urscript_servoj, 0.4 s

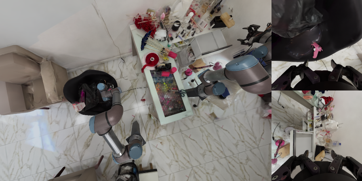R joints -3 -104 124 -124 -45 21, 297 -903 299, 69 -23 -68, 65 -21 73, 87. L joints 75 -32 88 -148 -89 128, 703 431 -187, 4 0 -100, 62 -79 2, 88. Camera 361 221 1114, 8 -6 -99, -58 -81 0
servoj([-0.0568, -1.8188, 2.1622, -2.1698, -0.7796, 0.3719]) # right
rq_move(1) # right
servoj([1.3163, -0.5540, 1.5321, -2.5913, -1.5558, 2.2305]) # left
rq_move(0) # left

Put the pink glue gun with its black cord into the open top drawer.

rq_move(0) # right
servoj([1.3215, -0.4124, 1.4968, -2.6629, -1.5654, 2.4435]) # left
